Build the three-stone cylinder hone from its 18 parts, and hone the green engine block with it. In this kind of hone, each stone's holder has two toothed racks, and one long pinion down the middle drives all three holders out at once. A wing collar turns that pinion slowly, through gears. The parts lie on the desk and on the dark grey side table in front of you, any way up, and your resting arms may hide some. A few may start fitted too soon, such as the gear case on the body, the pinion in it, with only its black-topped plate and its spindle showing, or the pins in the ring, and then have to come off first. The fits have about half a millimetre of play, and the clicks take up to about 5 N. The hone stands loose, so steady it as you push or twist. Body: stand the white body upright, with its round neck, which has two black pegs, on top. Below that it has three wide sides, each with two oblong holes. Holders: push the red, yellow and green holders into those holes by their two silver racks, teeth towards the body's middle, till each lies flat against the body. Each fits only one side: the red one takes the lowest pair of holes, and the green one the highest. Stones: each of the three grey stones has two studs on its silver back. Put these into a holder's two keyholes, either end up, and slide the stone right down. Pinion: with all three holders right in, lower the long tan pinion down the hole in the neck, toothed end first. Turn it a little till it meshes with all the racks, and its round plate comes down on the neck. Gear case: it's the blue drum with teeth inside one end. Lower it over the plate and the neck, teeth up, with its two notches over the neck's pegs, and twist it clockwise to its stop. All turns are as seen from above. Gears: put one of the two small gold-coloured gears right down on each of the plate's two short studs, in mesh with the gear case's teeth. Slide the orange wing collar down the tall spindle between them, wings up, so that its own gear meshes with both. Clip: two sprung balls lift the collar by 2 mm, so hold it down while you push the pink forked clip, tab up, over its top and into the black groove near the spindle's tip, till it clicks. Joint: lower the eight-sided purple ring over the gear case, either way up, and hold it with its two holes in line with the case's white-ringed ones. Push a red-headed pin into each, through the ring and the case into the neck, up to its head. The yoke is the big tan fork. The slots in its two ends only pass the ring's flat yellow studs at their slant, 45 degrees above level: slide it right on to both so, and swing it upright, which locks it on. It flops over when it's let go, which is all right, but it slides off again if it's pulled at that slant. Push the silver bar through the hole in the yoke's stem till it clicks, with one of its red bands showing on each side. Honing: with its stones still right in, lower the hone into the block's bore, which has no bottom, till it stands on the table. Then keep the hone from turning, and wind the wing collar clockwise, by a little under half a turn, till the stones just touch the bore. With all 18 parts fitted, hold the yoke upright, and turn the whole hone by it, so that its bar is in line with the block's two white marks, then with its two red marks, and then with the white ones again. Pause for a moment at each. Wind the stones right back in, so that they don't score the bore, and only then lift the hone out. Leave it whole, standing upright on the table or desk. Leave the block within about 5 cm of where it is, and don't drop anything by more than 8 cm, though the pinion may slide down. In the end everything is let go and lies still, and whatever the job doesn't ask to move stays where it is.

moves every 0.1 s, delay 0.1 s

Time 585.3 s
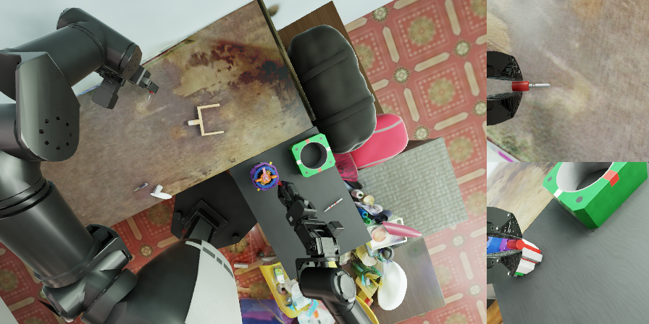C596 R535684212472582549459536416014e580605103 L415697299496600492413500550013e419569254

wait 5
L506498499500499499490
L511496498500498497490
L514495498500498497490
L515496498500498497490
L514497498500499497490
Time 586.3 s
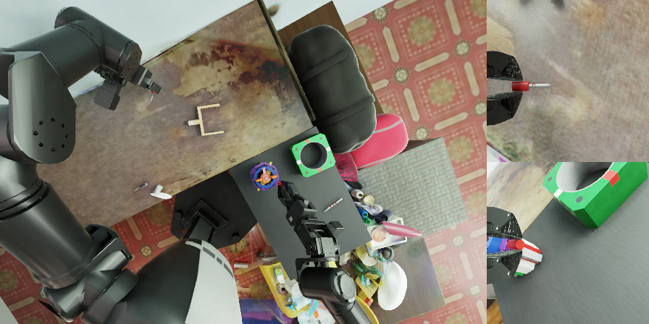C596 R535684212472582549459536416014e580605103 L418695298499600491412503547013e419568253

L514496498500499497490
L515496498500498497490
L516496498500498496490
L516496498500498496490
L516496497500498497490
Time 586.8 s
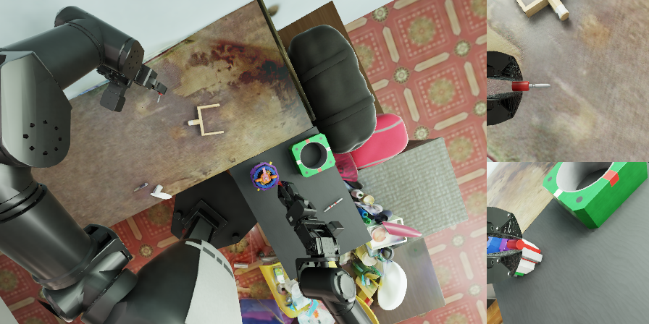C596 R535684212472582549459536416014e580605103 L425693297505599491411508544013e419566252

L515496497500499497490
L515496497500499497490
L511497499
L511497499501499497490
L514496499500498497490
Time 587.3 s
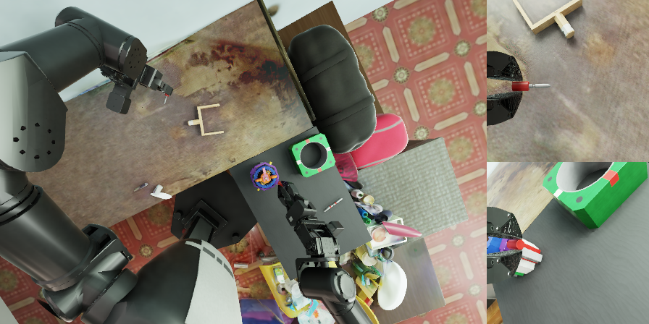C596 R535684212472582549459536416014e580605103 L432691295510599491410513542013e419564252

L515496498500497497490
L515496499500498497490
L515496497500498496490
L516496497500498496490
L515496498500498497490
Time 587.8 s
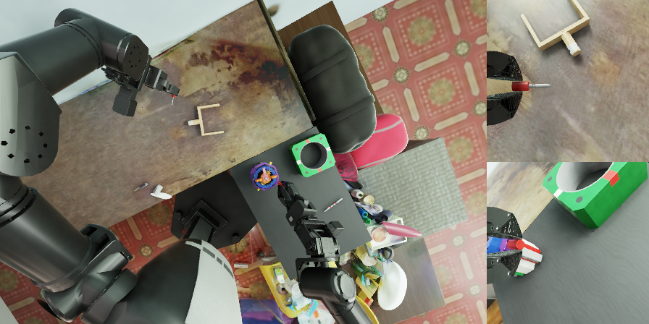C596 R535684212472582549459536416014e580605103 L439689294516598491409518538013e418562251

L515496498500498497490
L515496498500498497490
L516496498500498497490
L516495498501498497490
L516495498501498497490
